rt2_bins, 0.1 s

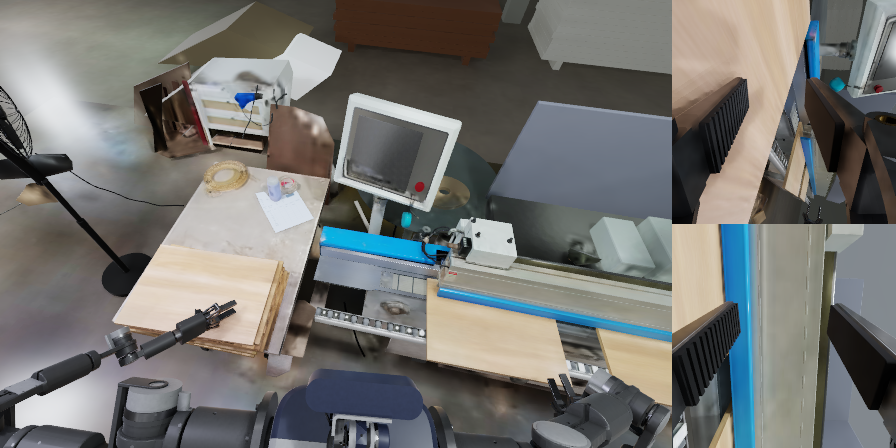R 280 -678 170, 99 11 4, -4 0 100, 58. L 423 434 170, 70 -63 -34, 26 -23 94, 38. Camera -54 42 1288, 63 3 -78, 8 -100 2

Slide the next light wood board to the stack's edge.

0 128 128 128 128 128 128 52 126 130 128 128 128 128 116
